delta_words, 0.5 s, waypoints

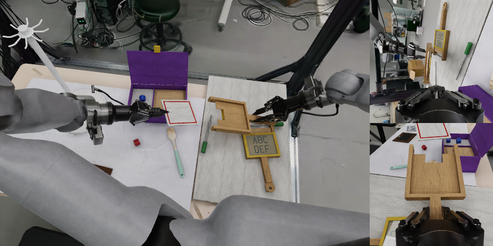R 249 777 429, -78 62 -3, -4 0 100, 22. L -61 687 401, 89 38 24, -36 92 -13, 4. Camera 872, 0 88 47, 100 0 0

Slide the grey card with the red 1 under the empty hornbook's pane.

R right 0 tipaway 0 close 22 L right 20 down 6 away 10 tipaway 6 cw 14 tipright 2 close 4
